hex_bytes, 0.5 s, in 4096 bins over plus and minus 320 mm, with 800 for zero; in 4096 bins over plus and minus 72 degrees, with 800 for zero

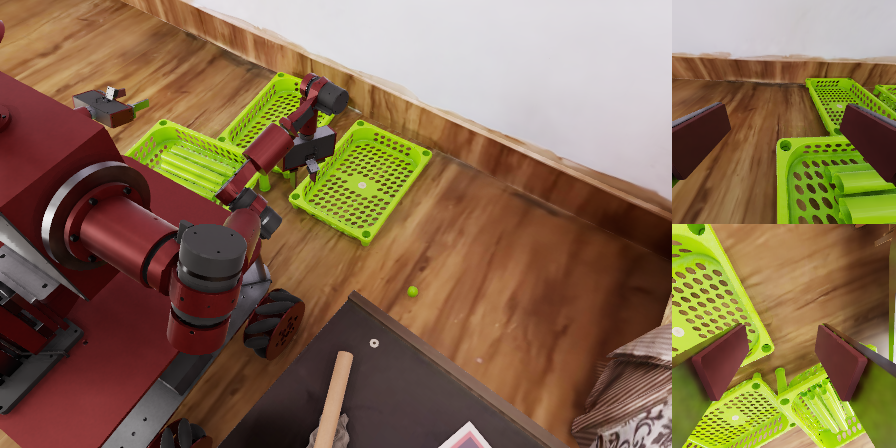R -88 986 833, -11 98 -16, -82 -18 -54, 54. L -623 958 1136, 49 33 81, 86 -1 -52, 92. Camera 1229, 0 82 57, 100 0 0

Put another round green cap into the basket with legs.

B546F48B57B184F9D468580080080080080080000D
